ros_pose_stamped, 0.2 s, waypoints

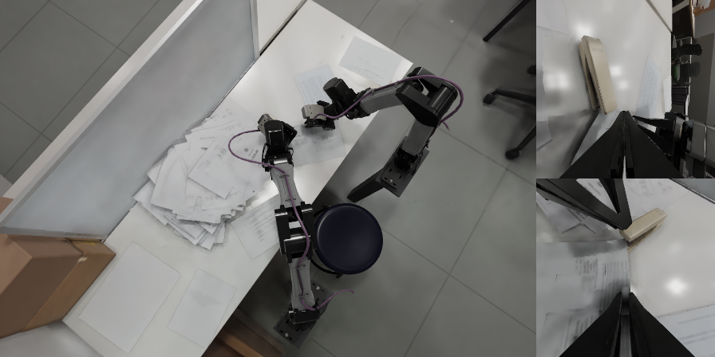R 355 -234 29, 48 50 -72, 73 -68 2, 8. L 409 -164 64, 26 -74 -63, -11 -67 74, 0. Camera 204 217 1166, 13 -17 -98, -80 -60 0
right_pose: {position: {x: 0.3554, y: -0.2336, z: 0.0285}, orientation: {x: -0.847, y: -0.375, z: -0.348, w: 0.141}}
right_gripper: {position: 0.0083}
left_pose: {position: {x: 0.4089, y: -0.1640, z: 0.0642}, orientation: {x: 0.901, y: 0.001, z: 0.143, w: 0.409}}
left_gripper: {position: 0.0000}

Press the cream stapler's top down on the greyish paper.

right_pose: {position: {x: 0.3567, y: -0.2338, z: 0.0210}, orientation: {x: -0.852, y: -0.370, z: -0.342, w: 0.143}}
right_gripper: {position: 0.0000}
left_pose: {position: {x: 0.4111, y: -0.1631, z: 0.0574}, orientation: {x: 0.902, y: 0.013, z: 0.147, w: 0.406}}
